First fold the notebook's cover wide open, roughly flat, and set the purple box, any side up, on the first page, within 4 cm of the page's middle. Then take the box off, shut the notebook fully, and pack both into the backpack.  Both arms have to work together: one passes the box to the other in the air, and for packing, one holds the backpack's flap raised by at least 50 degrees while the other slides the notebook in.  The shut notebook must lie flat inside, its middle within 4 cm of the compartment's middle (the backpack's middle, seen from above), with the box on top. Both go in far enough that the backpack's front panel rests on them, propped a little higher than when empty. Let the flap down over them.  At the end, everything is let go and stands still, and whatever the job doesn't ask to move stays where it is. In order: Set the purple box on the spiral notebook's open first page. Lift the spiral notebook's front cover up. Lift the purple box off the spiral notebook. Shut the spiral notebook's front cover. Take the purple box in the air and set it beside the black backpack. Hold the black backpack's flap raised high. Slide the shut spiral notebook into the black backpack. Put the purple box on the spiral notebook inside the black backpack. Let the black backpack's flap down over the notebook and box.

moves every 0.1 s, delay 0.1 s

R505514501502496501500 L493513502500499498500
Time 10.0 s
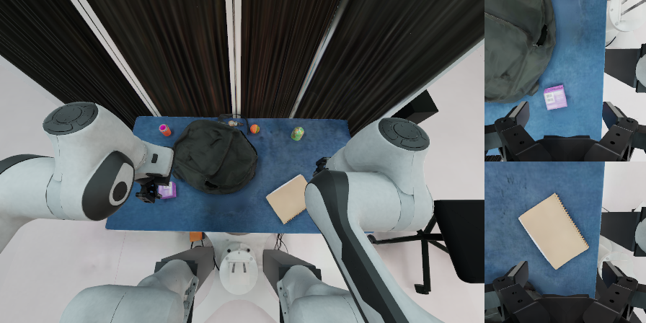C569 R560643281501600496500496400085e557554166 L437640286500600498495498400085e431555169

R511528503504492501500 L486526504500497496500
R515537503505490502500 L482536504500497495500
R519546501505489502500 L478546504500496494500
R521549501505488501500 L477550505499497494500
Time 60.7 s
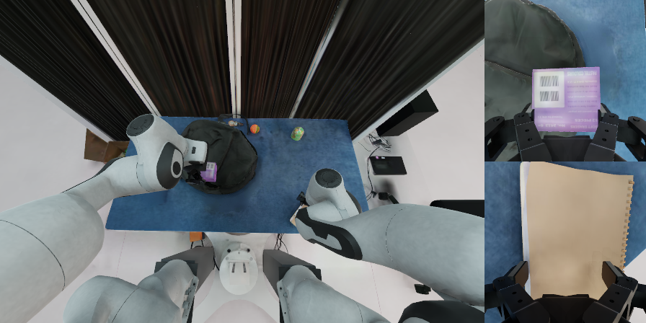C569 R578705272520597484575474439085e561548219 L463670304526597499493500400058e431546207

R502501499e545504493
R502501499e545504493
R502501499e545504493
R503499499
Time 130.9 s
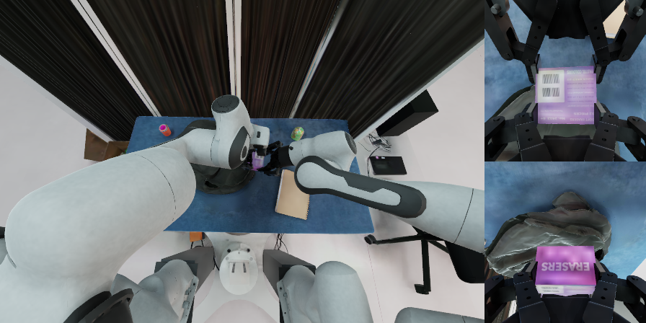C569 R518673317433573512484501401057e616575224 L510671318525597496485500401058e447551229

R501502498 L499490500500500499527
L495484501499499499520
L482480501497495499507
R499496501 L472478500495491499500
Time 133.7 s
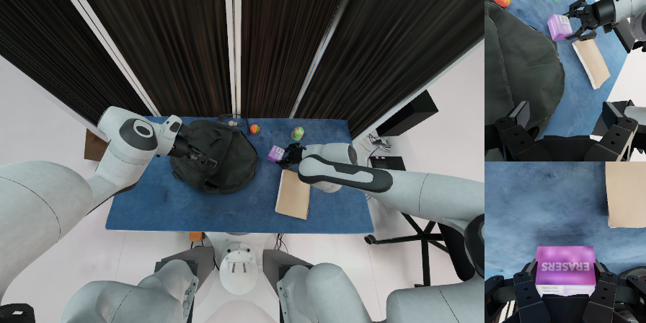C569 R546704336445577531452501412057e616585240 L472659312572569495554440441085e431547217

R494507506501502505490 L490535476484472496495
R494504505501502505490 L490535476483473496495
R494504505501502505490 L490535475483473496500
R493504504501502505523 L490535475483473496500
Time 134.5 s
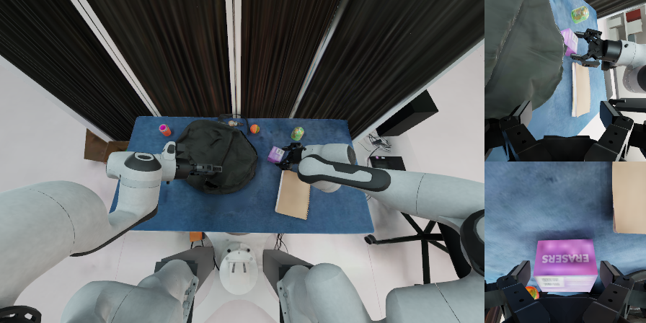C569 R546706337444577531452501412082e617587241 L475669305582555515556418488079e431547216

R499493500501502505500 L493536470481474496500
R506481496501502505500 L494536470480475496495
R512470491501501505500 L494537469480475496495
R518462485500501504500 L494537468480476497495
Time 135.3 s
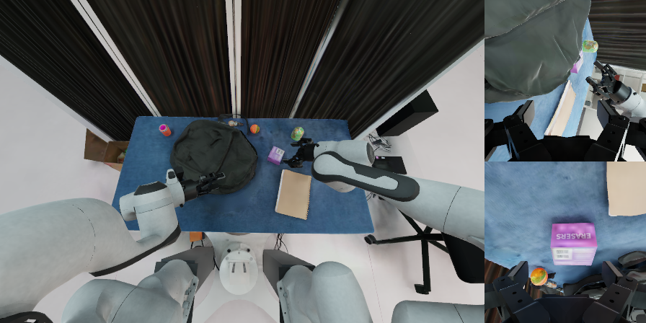C569 R553692336443575534452503412085e620583228 L479678298580545540535411530074e432547217

R494498490498501503500 L498545476483484499500
R493498493498502503500 L502551476484488500500
R494498495498502503500 L500549478486493502500
R495497496498502503500 L500549482488497503500
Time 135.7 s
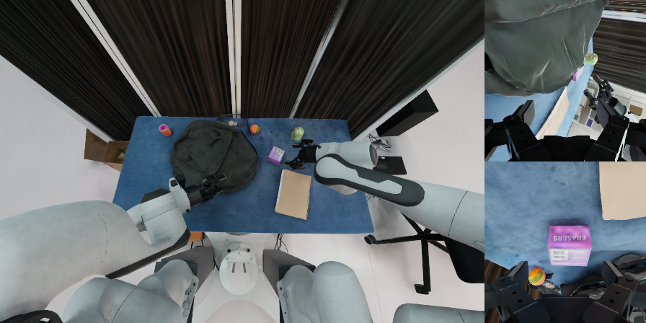C569 R554692334443575533453503412085e621582226 L482682297576544548523413543074e434548219

R495497496498502503500 L498546486490498504500
R495497496498502503500 L499544490492499505500
R496497496498502503500 L499542490492500505500
R496497496498502503500 L499539489492500505500
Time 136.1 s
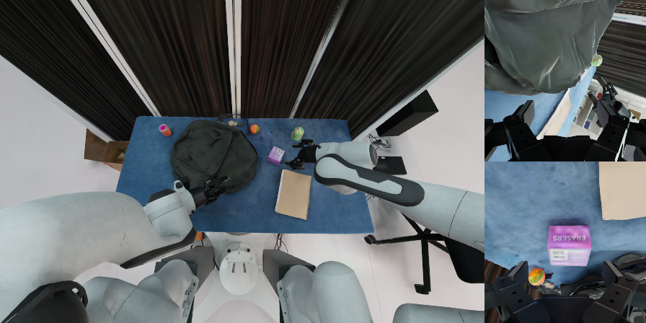C569 R554692334443575533453503412085e621582226 L485686297576544548522413545074e437549225

R496497496498502503500 L498537488493500505500
R497498496499502503500 L497536487493500506500
R497498497499502503500 L497535487493500506500
R497498497499502503500 L496534487493500506500
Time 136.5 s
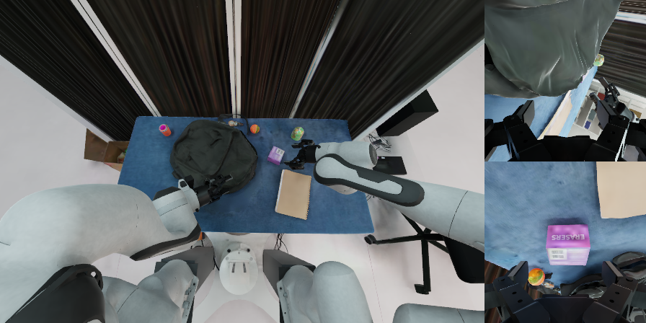C569 R553692334443575533452502412085e621582226 L488687298576544548522413545074e439550228

R497498497499502503500 L494533486493499506500
R497498497499502503500 L491533485493499506500
R497498497499502503500 L489533483492500506500
R498498497 L487532483492500506500
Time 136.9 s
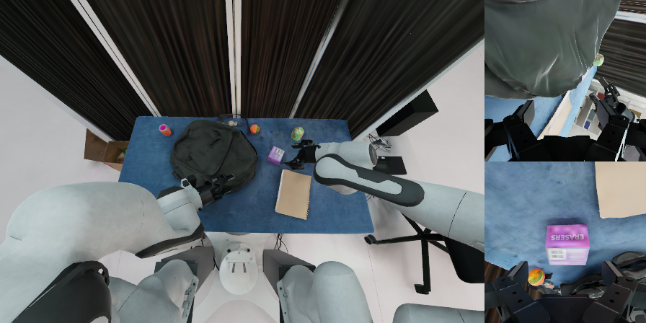C569 R553692333443575533452501413085e621582226 L490688299576543548521413545074e440550230

R499497498 L487532483492500506500
R499498499 L487532483492500506500
R499498500 L487532483492500506500
R499499501 L487532483492500506500
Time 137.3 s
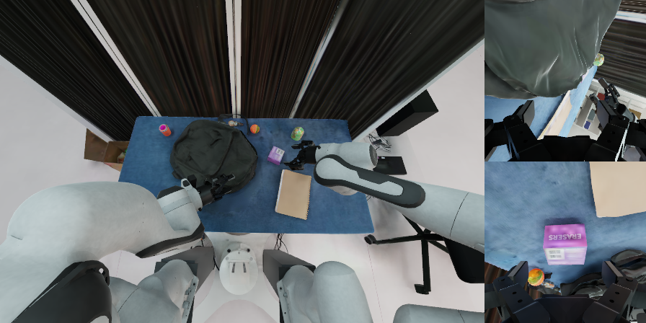C569 R553692333443575533451500413085e621582225 L490688299576543548522413545074e440550230

R499499501 L487532483492500506500
R499499501 L488529485493500505500
R499499501 L491522488495500504500
R499499501 L494513493497500502500
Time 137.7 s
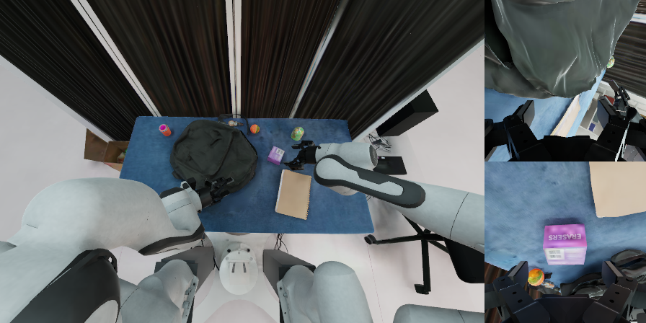C569 R553692333443575533451500413085e621582225 L488694296575548546524416549074e441551233

R498499501 L496505497
R498499501 L497501500
R498499501 L497500500
R498499501 L497500500
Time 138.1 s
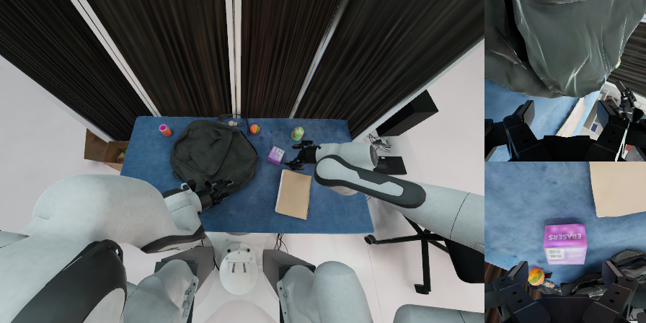C569 R553692333442575533451500413085e621582225 L487696295574550545525417550074e441552235

L497501500
L497501500
L497501499
L497501499
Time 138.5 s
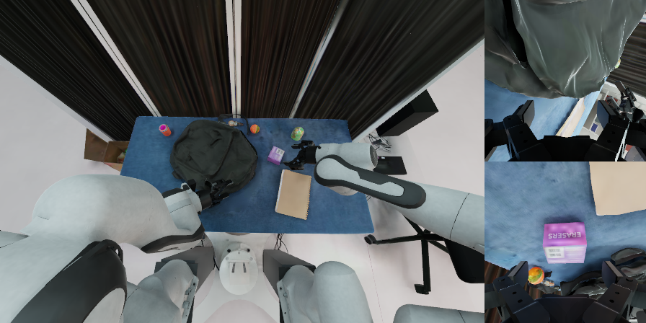C569 R553691333442574533451500413085e622583225 L487696295574550545525417550074e441552235

L497501499
L497501499
L497501499
L497501499
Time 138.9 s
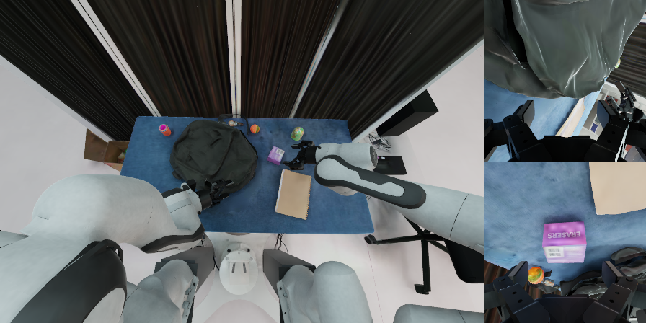C569 R552691333441574533450500413085e622583225 L487696295574550545525417550074e441552235

L498501499
L499501498
L499501498
L499501498
L500501502
L501500506499500500500
L502500509499499499500
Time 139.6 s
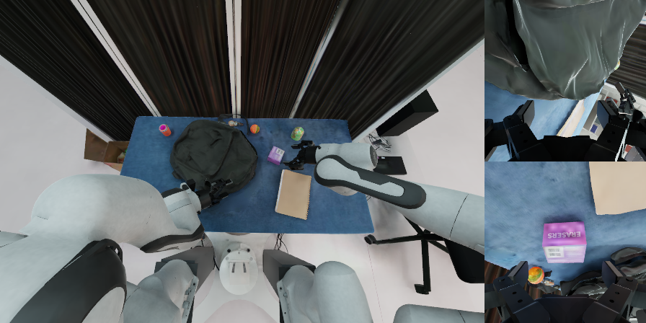C569 R553691333441574533450500413085e622583225 L487696296574550545525417550074e441552235

L502501512
L503502512498498498500
L504503513498498498500
L503503509498498498500
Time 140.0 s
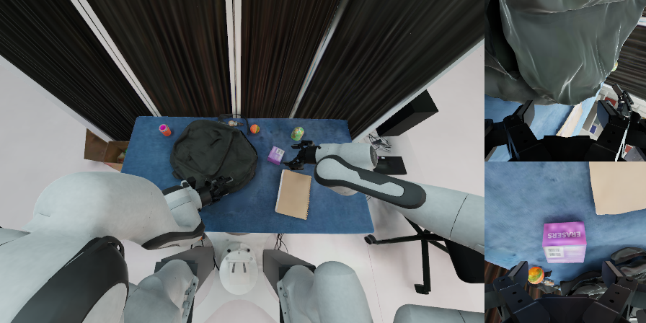C569 R553691333441574533450500413085e622583225 L487695299574549546524417550074e442553236

L504502509498499499500
L505501509498499499500
L505500508498499498500
L505500508498499499500
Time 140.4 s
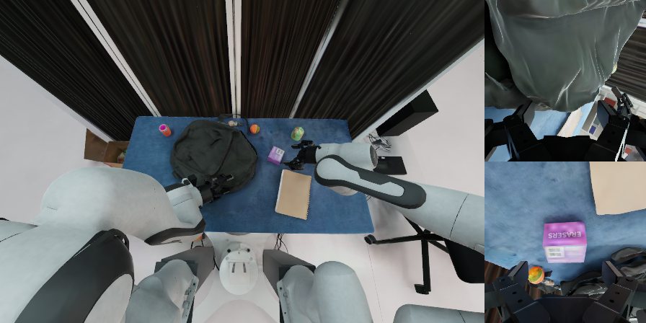C569 R553691333441574533450500413085e622583225 L488696301574549546524417550074e442553237

L505501508498499499500
L505501509
L504500508
L504500506
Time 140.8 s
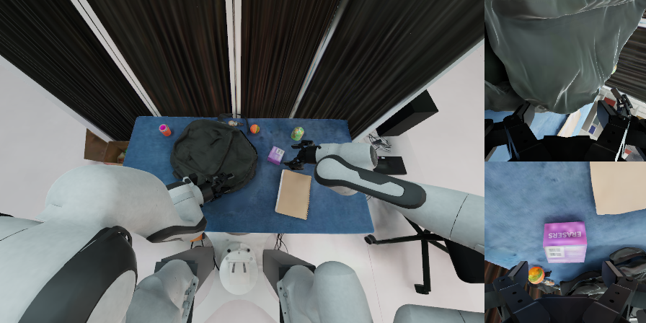C569 R553691333441574533450500413085e622583225 L488696302574549546524417550074e443554238

L503500505
L502499504
L502499504
L502499503
L502499503
L502499503
L502499503
L502499503
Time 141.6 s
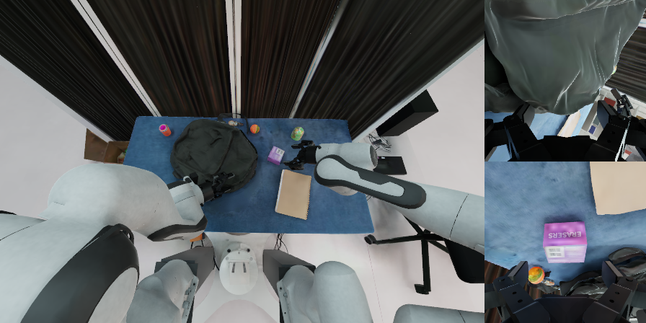C569 R553691333441574533450500413085e622583225 L489696303574549546524417550074e443554239

L502499503
L502499502
L502499502
hold
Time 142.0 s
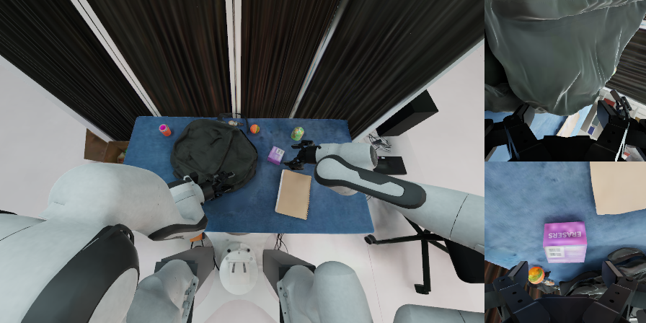C569 R553691333441574533450500413085e622583225 L489696304574549546523417551074e443554239

hold
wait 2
R509497489504493497500 L499495499502499498500
R518493478509487496500 L497490498505498496500
R527489467512483495493 L495485498509496493500
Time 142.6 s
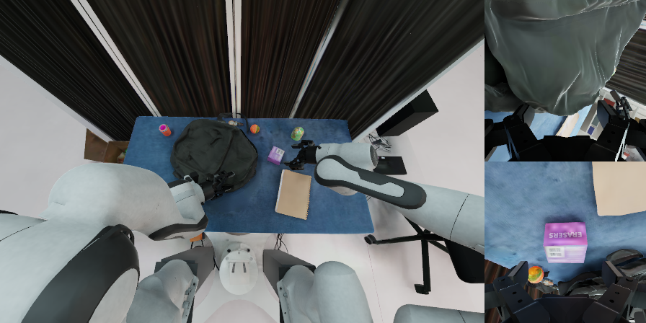C569 R554691332442574533456505411085e623583221 L489696304574549546522417551074e443554239

R531487459513481495493 L493481496512494491500
R529486456513480496490 L488480494515491488500
R525485456514480498500 L484479493516488486500
R521484459514479498492 L481481494515486484491
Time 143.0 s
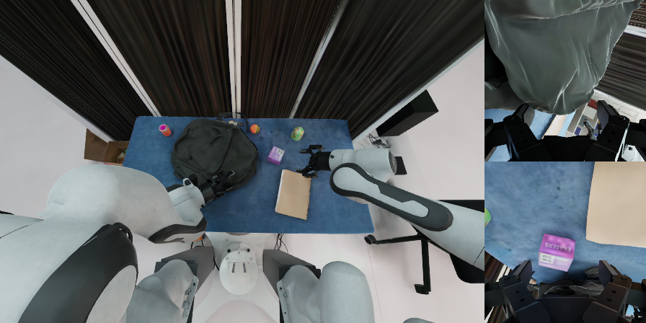C569 R565689323442576530473518405075e625583209 L489691304575537555511411545074e442554239

R520483460515479499500 L480485495513485483491
R519483461515479499492 L481489498509484481485
R519482462515479499500 L483491501506484480493
R519483462515479498493 L486494504502484480485
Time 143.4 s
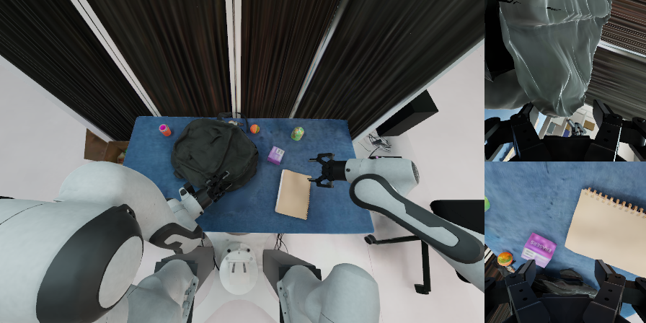C569 R574685311440576527496531405067e627586191 L486686304571517568488407535061e442557245

R518483463516479498500 L490494506498485479491
R513488466516479498494 L494492506495488478486
R508492468515479498500 L497489506494491476494
R500500473515479498495 L499486505494495475491e484511517
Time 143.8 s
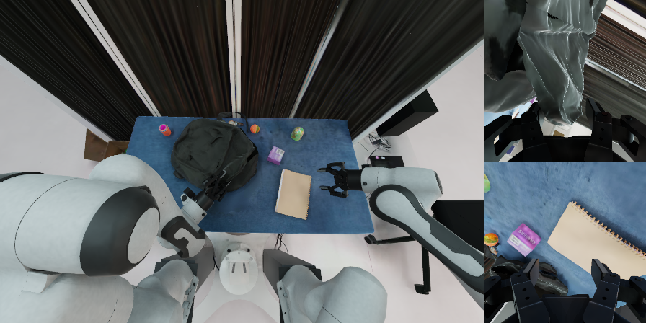C569 R582682301439575525519544412060e627591176 L484686306563506577465413535045e442563254

R493506476515479498500e502531471 L500484505494498474500e480512518
R489510479515479498500 L500485505495500475492
R487514480515479498500 L501486504495502476500
R487515480515479498500 L501489501497502482485
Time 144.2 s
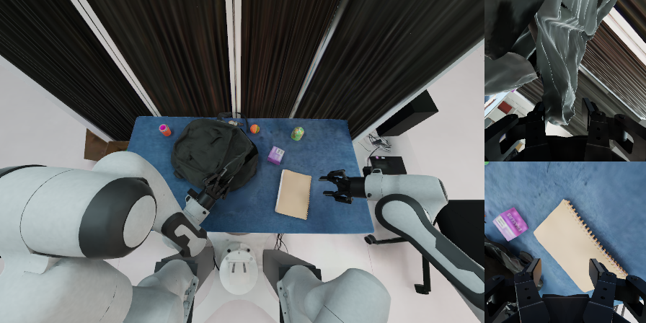C569 R584685294439576522540554426056e626596169 L485683308561497579444427540037e440565257

R488515480515479498500 L501491499499502487489
R489515479515479498493 L501492497500502491478
R489515479515479498493 L499492496501502494488
R489514480514481498492 L498493496502501496478e486503504
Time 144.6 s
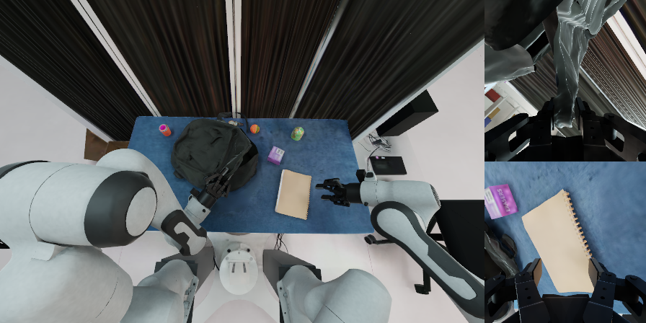C569 R583691288439577518561560448049e627601165 L486682309561493579437436543014e438567260

R489512482513483499500 L498493496502501496487e485503504
R490509485511486500500 L498493496502501497488
R491505489508490501500 L498494496502501498488
R491504491507492501500 L498494496502501498488
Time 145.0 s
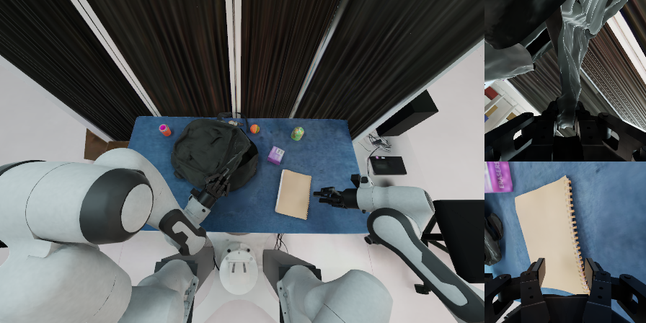C569 R582695285439577517569562464047e627604163 L486682309561492579436437544012e437568261

R491504491506492501500 L499494496
R491505490506492501500 L499494496
R491505489506492501500 L499494496
R492505489506492501500 L499494496
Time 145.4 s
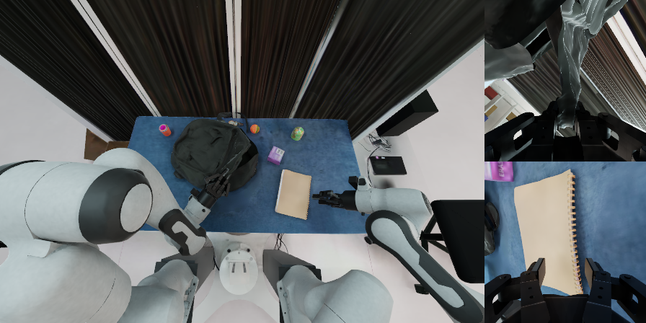C569 R582697283439578516574563474047e627606162 L486681309561492579435437544012e436568261

R492503491505494501500 L499494496e487502502
R492501493504496502500 L499495496e487502502
R492499495503498503500e497515488 L499496497
R492498496502499503500 L499497497
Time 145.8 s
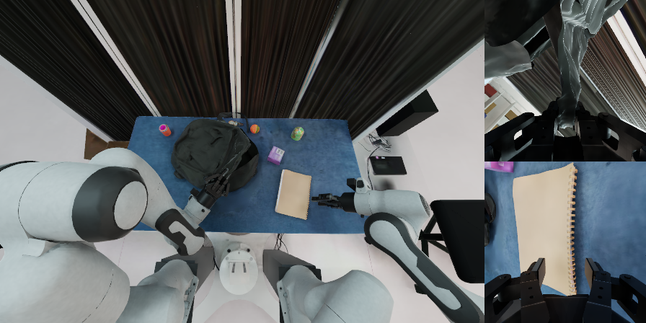C569 R581699281440578515576562480047e626607161 L485681309562491578435439544012e434568261

R492498496501500503500 L500498497
R492498496501500503500 L500498497
R493498496501500503500 L500498497
R493498496501500503500 L500498497
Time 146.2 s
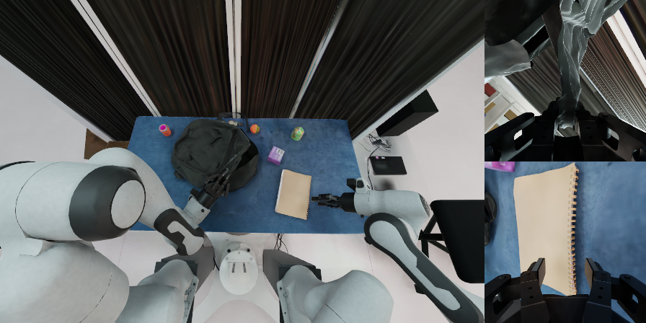C569 R581699282440578516576562480047e626607160 L485680309561490578434439544012e433568261

R493498496 L500498497
R493498496501500503500 L500498497
R493498496 L500498497
R493498497 L500498498
R495499498 L500498498
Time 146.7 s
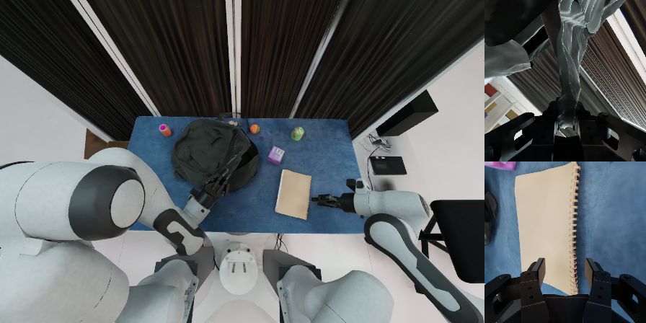C569 R580698281439577516575563480047e626608159 L485680309562490578435438544011e433568261

R497499499 L500498499
L500498499
L499498499
L499498499
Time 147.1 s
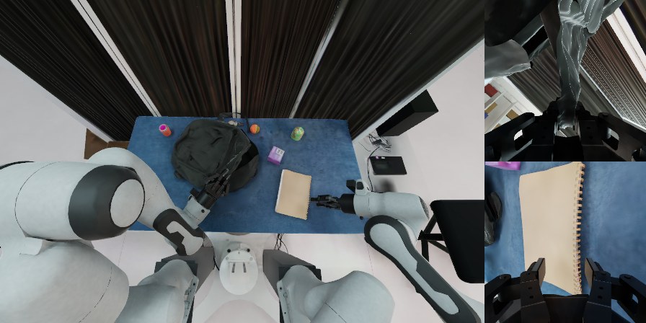C569 R579698281437576517574565481047e626610158 L485680309562490578435437543011e433568261

L499498499
L499499499
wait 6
R500504499
R499507499
R498509499
R498509500
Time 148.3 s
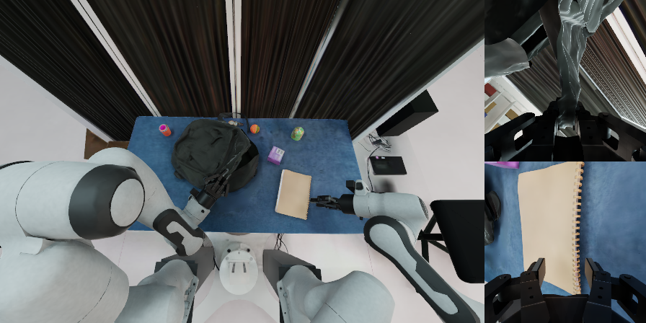C569 R579699280437576516574565481047e626610158 L485680309562489578435438543011e433568261

R498509502
R497509503
R497509505501502500500
R497508505
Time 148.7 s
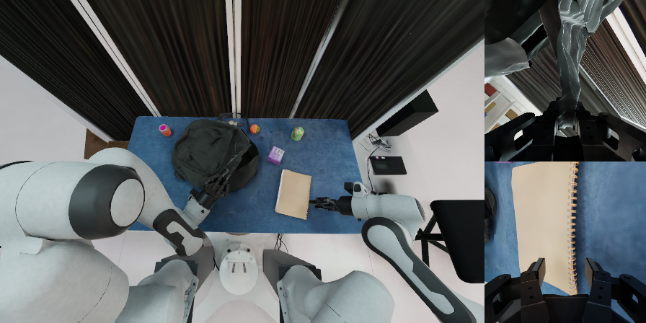C569 R579701279437576516574565481047e626611158 L485680308562489578435438543011e433568261

R497508505
R497509505
R498508505
R498509506
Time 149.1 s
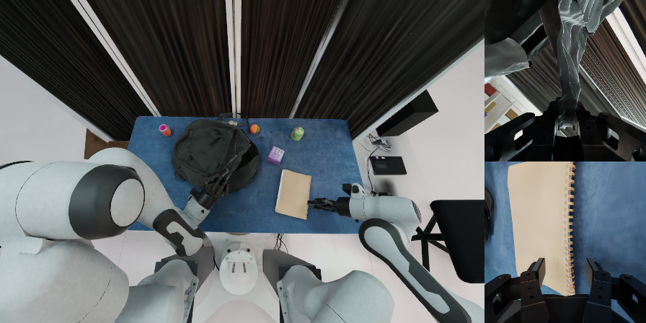C569 R578704278437576517573565480047e626612158 L485680308562489578435438543011e433568261

R499509506
R499509506
R500509506
R501509507
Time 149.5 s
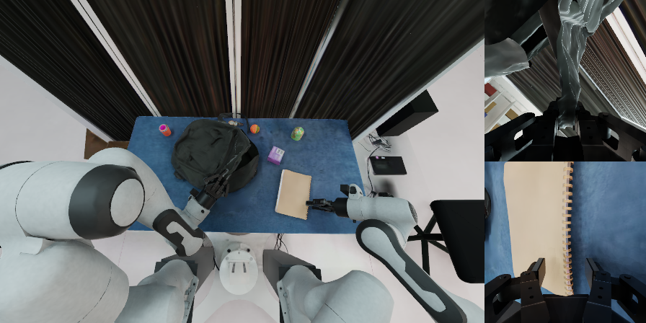C569 R577706278437576517573565481047e627612159 L485680308562489578435438543011e433568261

R502509507
R500500500500500500500
R500500500
hold
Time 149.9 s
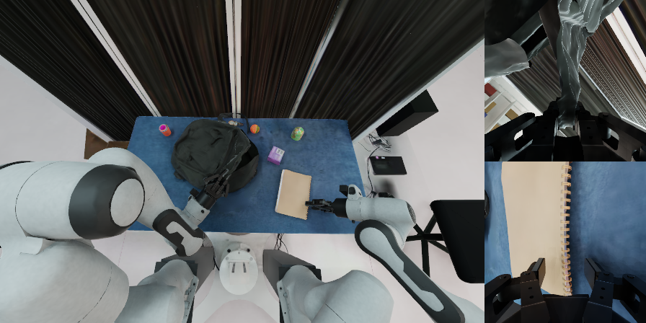C569 R577707278437576517573565481047e627613159 L485680308562489578435438543011e433568261

hold
R496500502 L493490502496501494490
R492499504 L486479504492503488490
R489499507 L479470506489504482490
R486500509500501499500 L475461507487505480490
R485500511 L473457508487505480490
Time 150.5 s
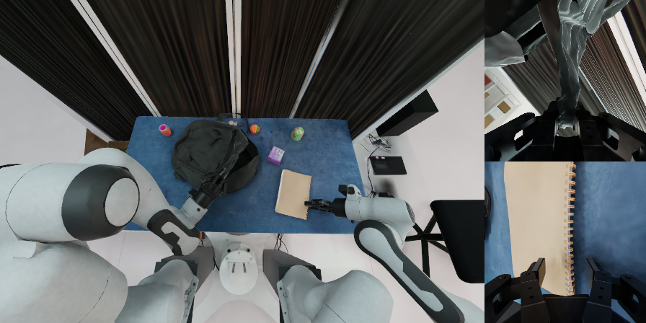C569 R575706278437576517573565482047e627613159 L482677309562487577429449549011e431567259

R485501511499502499500 L473455508487505480490
R488501510498503499500 L472455509487505481490
R491502510498503499500 L471457510487505481490
R495502508498503499500 L471459510487505481490
